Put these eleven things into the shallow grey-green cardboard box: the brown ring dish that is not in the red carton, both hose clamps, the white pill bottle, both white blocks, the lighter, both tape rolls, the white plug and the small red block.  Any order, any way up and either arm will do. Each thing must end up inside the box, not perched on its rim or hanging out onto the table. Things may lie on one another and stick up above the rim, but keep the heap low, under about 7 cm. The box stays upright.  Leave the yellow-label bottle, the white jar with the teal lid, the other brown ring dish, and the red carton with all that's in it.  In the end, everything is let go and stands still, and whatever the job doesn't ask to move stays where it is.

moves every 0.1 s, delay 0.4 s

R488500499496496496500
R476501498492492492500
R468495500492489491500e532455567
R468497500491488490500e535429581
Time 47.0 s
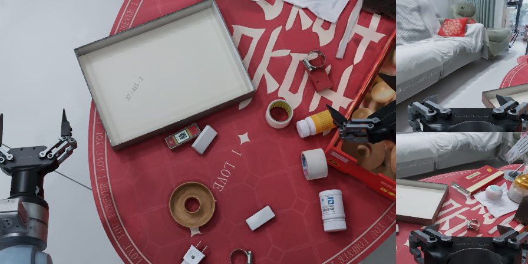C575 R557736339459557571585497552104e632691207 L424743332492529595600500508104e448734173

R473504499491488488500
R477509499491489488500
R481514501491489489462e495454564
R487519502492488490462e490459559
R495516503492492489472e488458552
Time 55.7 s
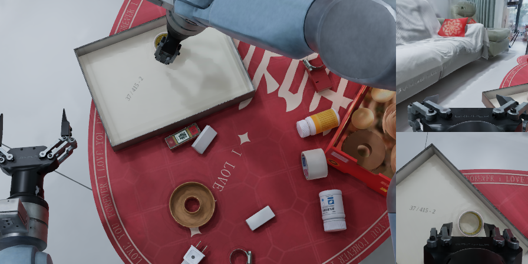C575 R478766370478597513537496593058e547635313 L424743332492529595600500508104e448734173

R527493475499493496500
R529497474499493496500
R518498483499496497500
R518498484499496497500
R524499479500494496500
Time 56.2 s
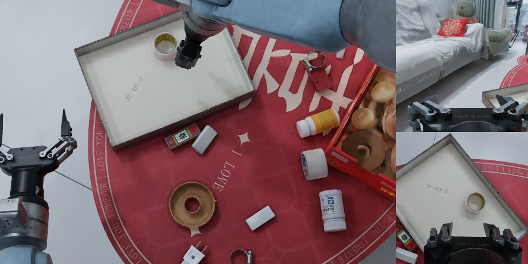C575 R489756361483598510526495596058e553621310 L424743332492529595600500508104e448734173

R529500475499494496500
R518500483499496497500
R518499484499496497512
R523499479500494496512
R529500474499493496509e505484491
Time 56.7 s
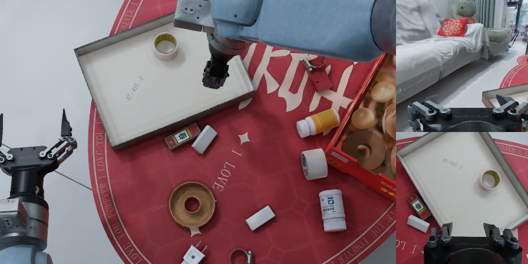C575 R502755350489599507515495599058e559614307 L424743332492529595600500508104e448734173

R518500483499496498500e499488494
R519500484499496497500
R523500479499494496500
R529500474499494495500
R518499484500496497500
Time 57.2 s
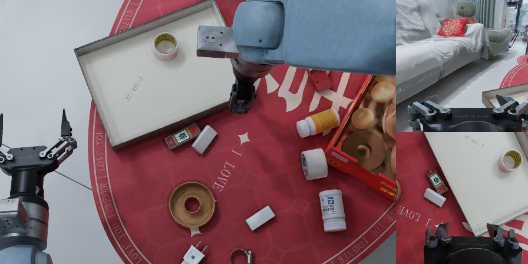C575 R513755341494600505507495600070e562608304 L424743332492529595600500508104e448734173

R517499484499496497500
R523500480499494497500
R529500474499494496500
R519500483500496497500
R517500483499496498500
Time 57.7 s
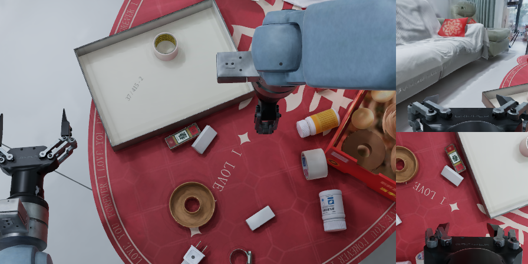C575 R522755333500600504498496600070e564603302 L424743332492529595600500508104e448734173

R522500480499495497500
R525500478499495496500
R518500483500496498500
R514502487500497498500
R513502488
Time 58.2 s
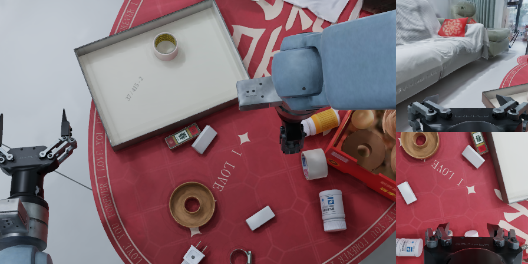C575 R533755324505600503488497599070e566600299 L424743332492529595600500508104e448734173

R511502490499498499500
R509502491500498499500
R507501493
R507501494500499499500
R507501496e497498499
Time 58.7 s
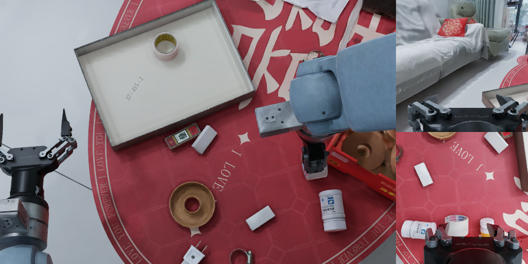C575 R542756316509600503482499598070e568598297 L424743332492529595600500508104e448734173

R506501495500499499500
R506501495500498499500
R504500497
R502500499
hold
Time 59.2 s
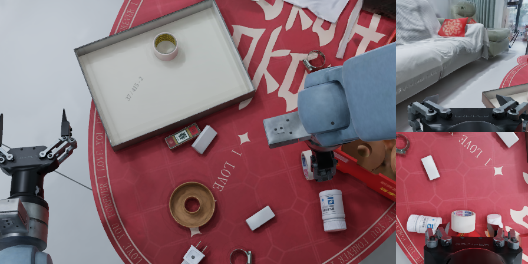C575 R545757313510599503480499598070e568597297 L424743332492529595600500508104e448734173

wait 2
R501503500
R501507499
R502514498
R502517500
R501516501
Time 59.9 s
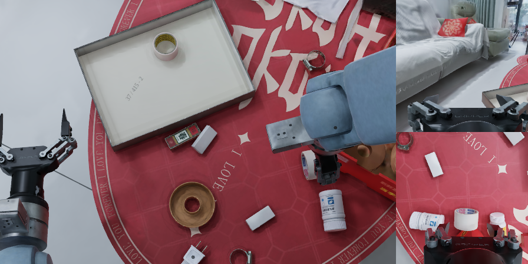C575 R546757312511599503478499598070e567597297 L424743332492529595600500508104e448734173

R501513501
R500509501
R500507501
R500507502
R500507502
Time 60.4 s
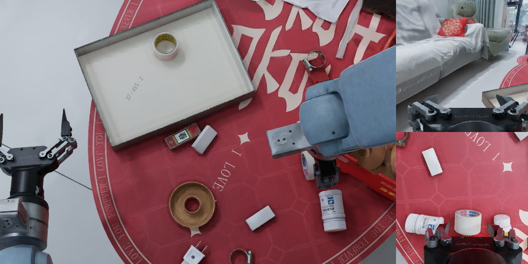C575 R547764312511599503478499598070e566602301 L424743332492529595600500508104e448734173

R500507502
R500507501
R499504501500500500460
R499500501500500500460
R499499502500500500460
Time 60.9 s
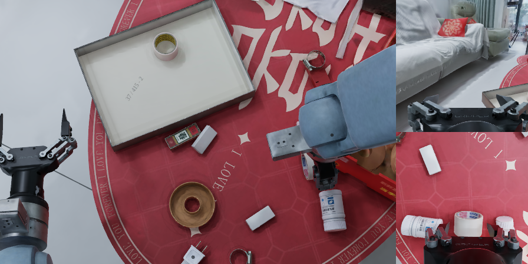C575 R548768312511599503478499598070e566606303 L424743332492529595600500508104e448734173

R500499501500500500460
R499500502500500500460
R499500502500500500460
hold
hold
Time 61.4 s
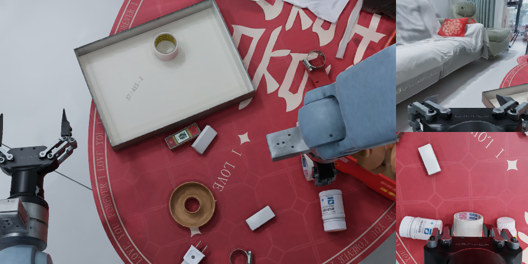C575 R548769312511599503478500598052e565607304 L424743332492529595600500508104e448734173

hold
R499483500
R499467500500498500490
R485461511501492500490
R471464518501487500490
R464479524502488501490e492492495
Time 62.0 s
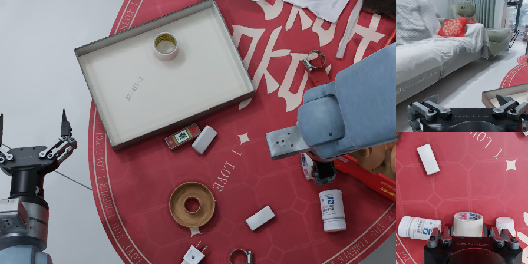C575 R548768312511599503478500598052e565606303 L424743332492529595600500508104e448734173

R467492524502490501490e497505504
R469499520501491501490
R479499514501494500490
R479500515501494500490
R474501518501492500490e497513509
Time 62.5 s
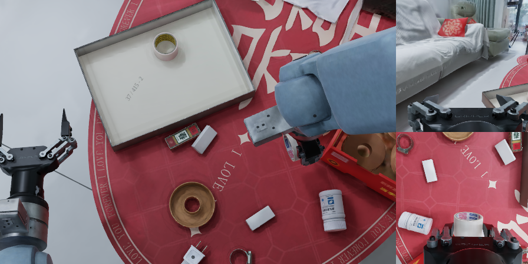C575 R537754318511599505463499593052e562596296 L424743332492529595600500508104e448734173

R468500521501490500490e499516511
R478500513500494501490
R478499515501494501490
R474500518501491500490
R467500521501490500490e494517510
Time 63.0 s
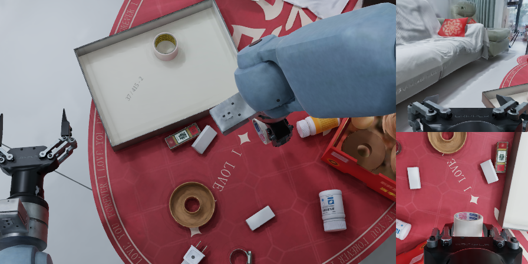C575 R522754327510599508448499585052e557601300 L424743332492529595600500508104e448734173

R479500515501494500490e508517510
R478500514500495502490
R473500517500492501490
R467499521502490500490
R479499515501494500490e503517509
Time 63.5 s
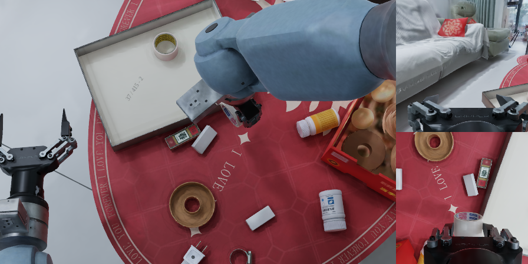C575 R511754334509599510437498578052e553606303 L424743332492529595600500508104e448734173

R480499514501494501490e509521511
R473501517500492501490
R466500519500490501490
R478499516501494501490e498518507
R481499516501495500490e502521508
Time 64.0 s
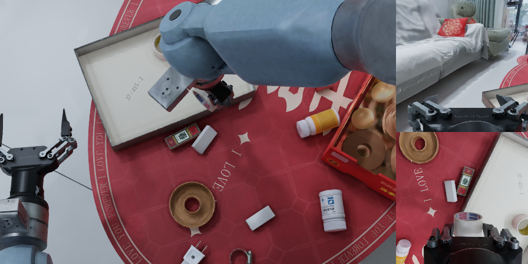C575 R499754341507599512427497568052e549613306 L424743332492529595600500508104e448734173

R473501516500493501490
R466500520501491501490
R479500515501495500490e494519505
R483508514501495500490e498527507
R481517512500494501490
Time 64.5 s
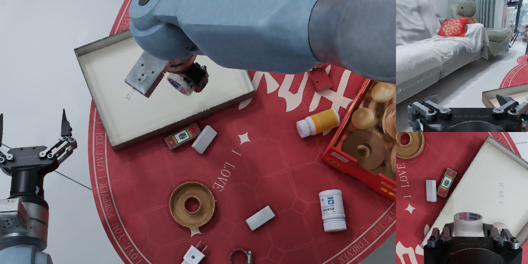C575 R486754348505599513418497557052e546622310 L424743332492529595600500508104e448734173

R480518511500494501490
R484513511501495501490e494526503
R493506509e504521504
R496509501499499501490
R498511502500498500490
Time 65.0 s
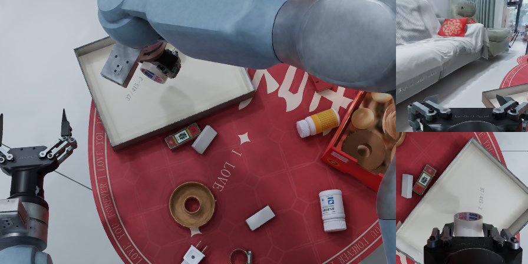C575 R474758355503599514411496545052e540633312 L424743332492529595600500508104e448734173

R499512502
R500509501500499500490e507518503
R500507502e510519503
R499508499499500501490
R499508500500499500490
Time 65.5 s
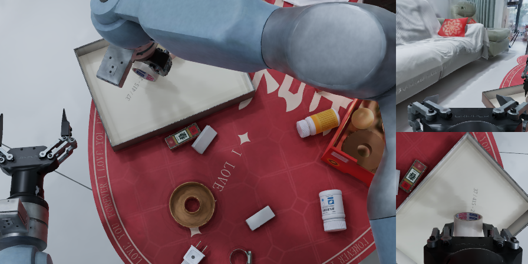C575 R471763357502599515409495540052e539641313 L424743332492529595600500508104e448734173

R499507501
R500504501500499500514e506512501
R501502501500499500512e509512502
R500501500500501501510
hold
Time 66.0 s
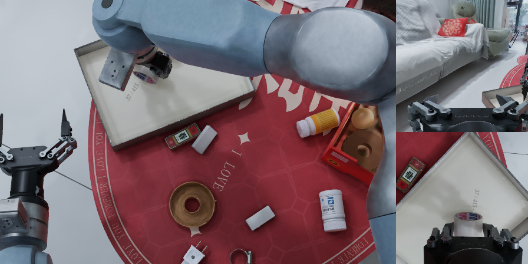C575 R470768357502599515408496538052e540647314 L424743332492529595600500508104e448734173

hold
hold
hold
hold
hold
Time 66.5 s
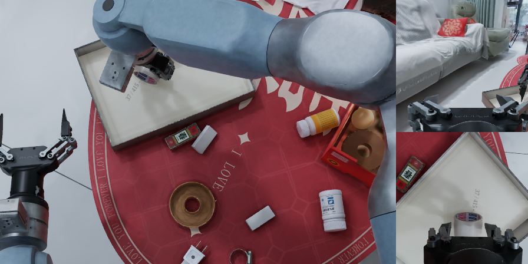C575 R471768358501599515408495538063e543649314 L424743332492529595600500508104e448734173

R500484500
R500468500
R503460488499502501500
R507464472498504501500e529484502
R510480463498504500500e530495502
R507494459498504501500
R509501459497503501500
R506500473
R506499475499502500500
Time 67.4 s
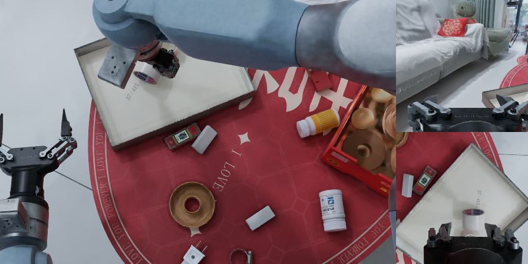C575 R474754352502599514410495543063e550643315 L424743332492529595600500508104e448734173

R508499469499505500500
R510500462498505500500e517506500
R506500475e513506500
R506501473497502501538
R509500468498504501538
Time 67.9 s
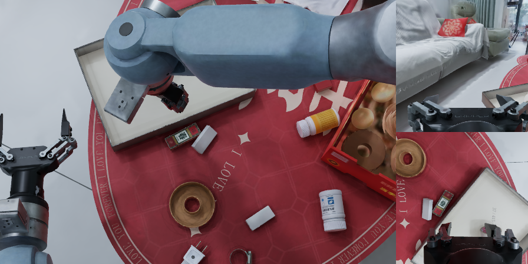C575 R479753334502599511414496551063e559642315 L424743332492529595600500508104e448734173

R511501462498505500527
R506501472498502500509
R507501474498502500500
R510501469498505501500
R511501462497504501500
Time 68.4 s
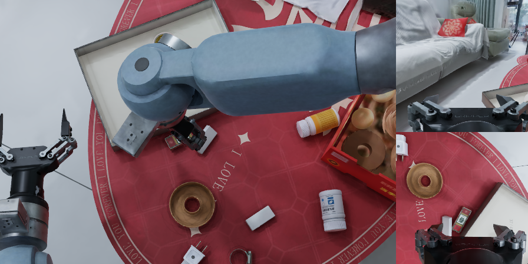C575 R483753320502600509418496558099e566643315 L424743332492529595600500508104e448734173

R507501473e490465497
R509505481500502499500e475450495
R511512476500504499500
R514513475500503498500
R510509480
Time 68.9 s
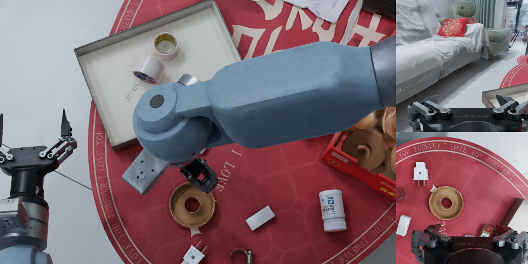C575 R487753305501600505422498563100e567639314 L424743332492529595600500508104e448734173

R506512491500502499500e487492498
R504515495e487497499
R504515497499502499500
R502512498
R501511498e488496499
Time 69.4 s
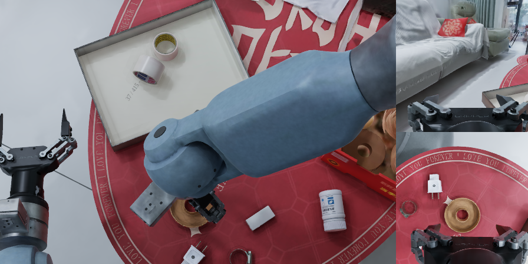C575 R490758296501600504426498567100e558626312 L424743332492529595600500508104e448734173

R501509498499501500500e485492497
R502507501
R502508502
R501508499500501500500
R501507499e487494497
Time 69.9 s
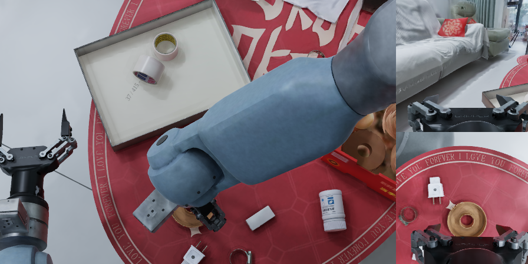C575 R491764293501600502428500569100e553626312 L424743332492529595600500508104e448734173

R501504499e488491497
R501500503
R501500502
hold
hold
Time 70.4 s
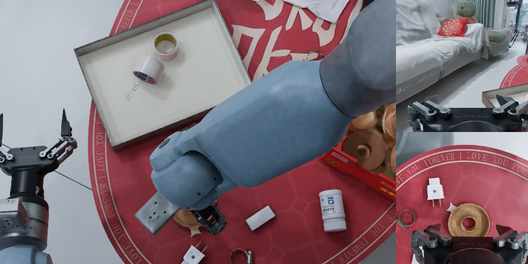C575 R492767293501600502429500570100e550625311 L424743332492529595600500508104e448734173

R500506502
R500510502
R500511501
R500509500
R500508501e490500499
R500508500e489499499
R500508503
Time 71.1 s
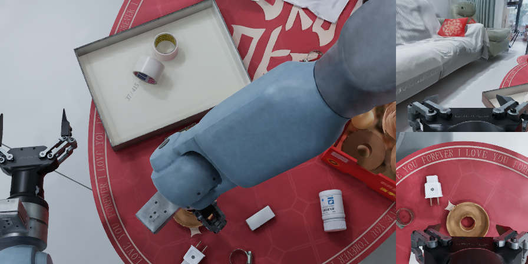C575 R492769294501600502429499570100e548625311 L424743332492529595600500508104e448734173

R500506502
R500503500500501500460
R500500500500501500460
R500500499500500500460
R500500499500500500460e497497499
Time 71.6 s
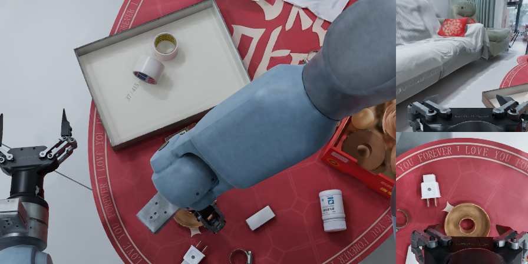C575 R492773294501600502429499570100e545627311 L424743332492529595600500508104e448734173

R500500499500500500460
R500500500500500500460
R501500499
hold
R500485500
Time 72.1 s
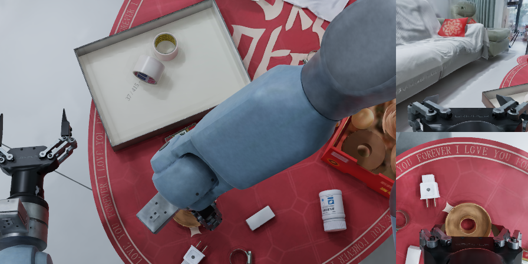C575 R492774294501600503429499571083e545626311 L424743332492529595600500508104e448734173

R500471501499499499490
R492461511500498500490
R486458520500497501490
R481472529
R479488535502499500490
R480496532501499500490
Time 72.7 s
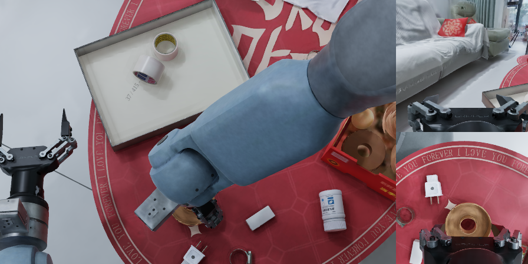C575 R492766294502600502429500570083e545621309 L424743332492529595600500508104e448734173

R480498532500498500490e498515506
R481500534e500520509
R478501531500500501490
R478500532501499501490
R479500532500498500490e494521506
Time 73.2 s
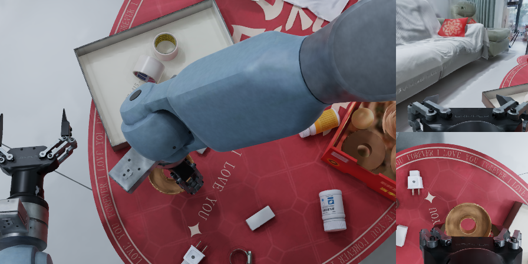C575 R483756308502600502425500567083e543614306 L424743332492529595600500508104e448734173

R480500533e498526508
R478502531500500501490
R478503532500499501490
R480504531e491528505
R485514528501499500490e495536506
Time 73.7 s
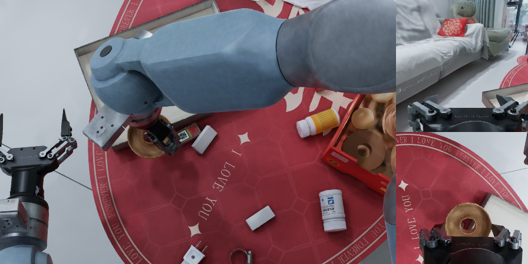C575 R472756325503600502423501564083e539625309 L424743332492529595600500508104e448734173

R487522517
R491523511
R493517511500499500490e497527502
R497510507e504523503
R497510500
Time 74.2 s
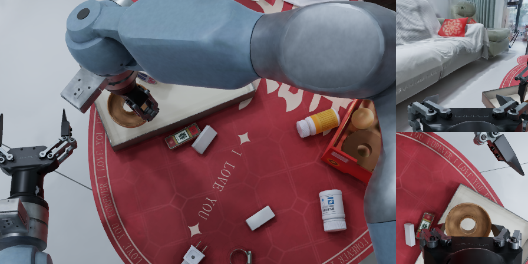C575 R463760337502600503421500562083e536637311 L424743332492529595600500508104e448734173

R498510500
R499511500
R499510500e505518501
R500509501e507519502
R499509498
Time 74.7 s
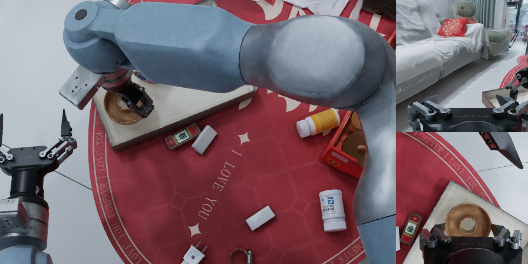C575 R461767341502600503421500561083e534647312 L424743332492529595600500508104e448734173

R499508499
R500506500
R499504499500499500514e505512500
R500502500500499500511e506513501
R499502498498501501509
